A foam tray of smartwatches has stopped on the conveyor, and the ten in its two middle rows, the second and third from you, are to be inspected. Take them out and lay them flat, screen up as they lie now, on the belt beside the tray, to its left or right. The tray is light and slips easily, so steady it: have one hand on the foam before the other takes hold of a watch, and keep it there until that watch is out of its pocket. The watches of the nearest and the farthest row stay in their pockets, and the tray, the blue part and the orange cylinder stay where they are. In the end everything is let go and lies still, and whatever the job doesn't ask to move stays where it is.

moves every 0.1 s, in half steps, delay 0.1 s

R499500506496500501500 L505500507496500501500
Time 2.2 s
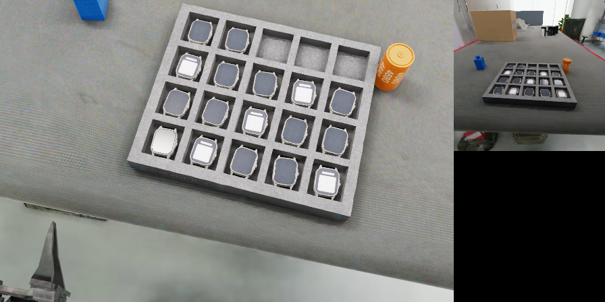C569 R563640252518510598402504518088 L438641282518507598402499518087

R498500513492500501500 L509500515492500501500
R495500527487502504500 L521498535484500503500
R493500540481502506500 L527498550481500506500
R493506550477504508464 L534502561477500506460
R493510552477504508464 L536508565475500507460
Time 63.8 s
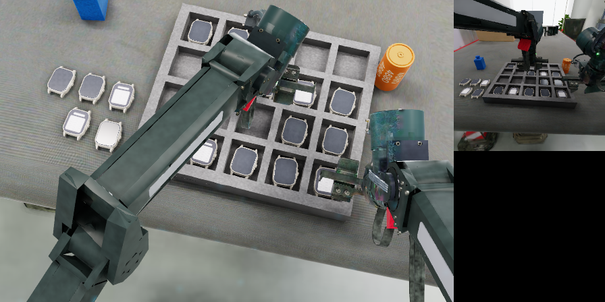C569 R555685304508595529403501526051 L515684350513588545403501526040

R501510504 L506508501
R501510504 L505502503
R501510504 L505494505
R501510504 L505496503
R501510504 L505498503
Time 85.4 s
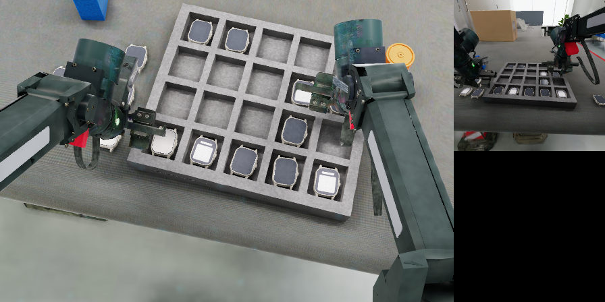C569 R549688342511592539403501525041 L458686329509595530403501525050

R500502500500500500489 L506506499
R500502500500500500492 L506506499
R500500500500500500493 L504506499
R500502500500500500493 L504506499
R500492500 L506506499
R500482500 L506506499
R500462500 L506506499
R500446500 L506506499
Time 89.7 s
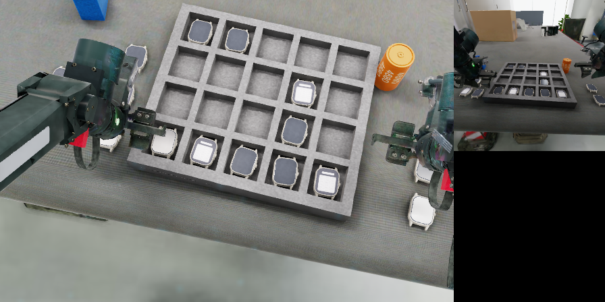C569 R570680318510592537403501523041 L458686329509595530403501525050

R434496516494504503500 L504506499
R426496518494502503500 L504506499
R447498510 L506506499
R449498509494502503500 L506506499
R444496514494504501500 L504506499
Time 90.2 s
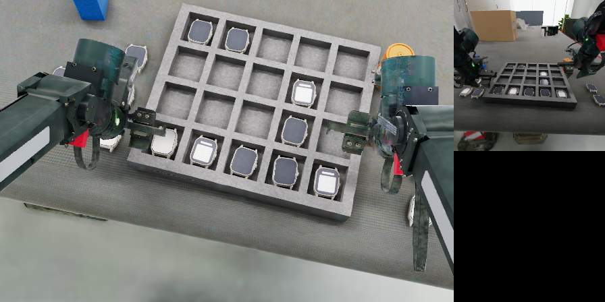C569 R557680322509594533403501523041 L458686329509595530403501525050

R426496518494504501500 L506506499
R442498507 L506506499
R450498505494502503500 L506506499
R447496512494504503500 L504506499
R434498516494504501500 L506506499
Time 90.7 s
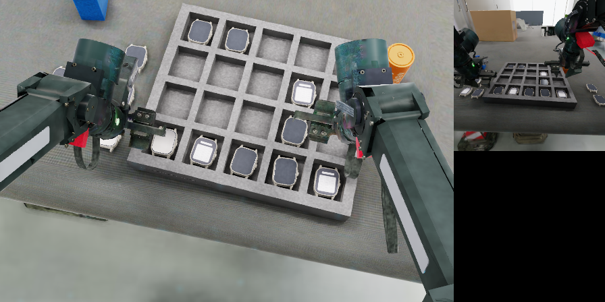C569 R544679326508595530403501524041 L458686329509595530403501525050

R444500506 L506506499
R460502501 L504506499
R468502504496504501500 L504506499
R469502508 L506506499
R466502502 L506506499
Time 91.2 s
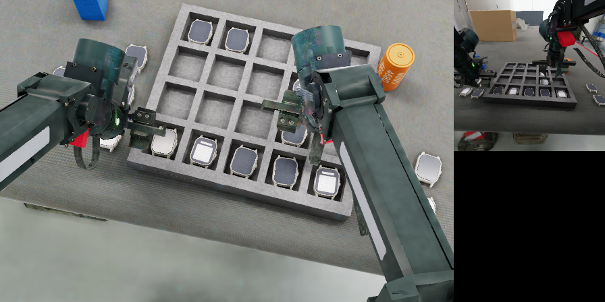C569 R532680329508596528403501524041 L458686329509595530403501525050

R476500500 L504506499
R488504500498502500500 L504506499
R492508499 L506506499
R490510500 L506506499
R488510500 L506506499
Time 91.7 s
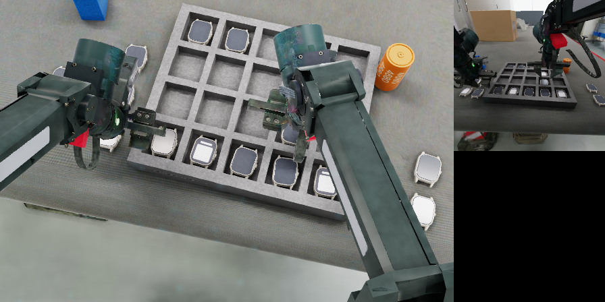C569 R529683330507596527403501524041 L458686329509595530403501525050

R490506500 L506506499
R494504501 L504506499
R498506502 L506506499
L506506499
L506506499
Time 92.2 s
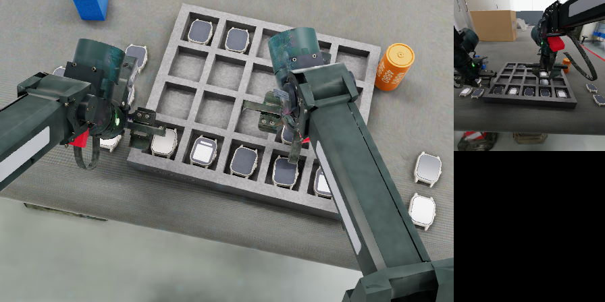C569 R528684330507596527403501524041 L458686329509595530403501525050

L504506499
L504506499
L506506499
L506506499
L504506499
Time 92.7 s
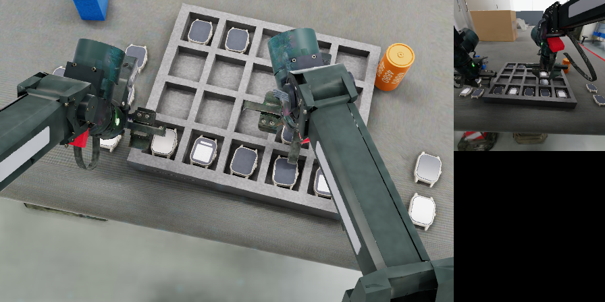C569 R528684330508596527403501525041 L458686329509595530403501525050

L506506499
L506506499
L506506499
R500502498 L506506499
R499508496 L504506499
R498510498 L506506499
R499506504 L506506499
R499498506 L506506499
